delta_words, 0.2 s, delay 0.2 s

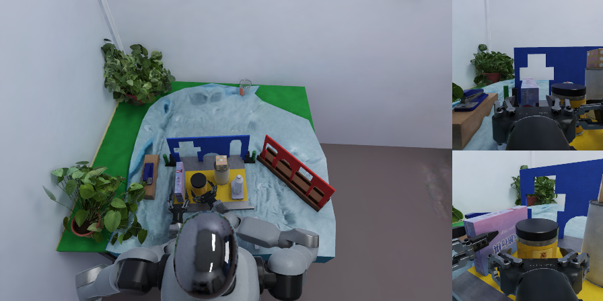R -137 1320 642, -53 25 81, 83 1 55, 101. L -233 1279 591, -4 0 100, 100 0 4, 68. Camera 1397, 1 84 55, 100 -1 0

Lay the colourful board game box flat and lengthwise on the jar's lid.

R left 8 down 6 away 17 tipright 1 close 41 L left 2 away 3 tipaway 0 close 41
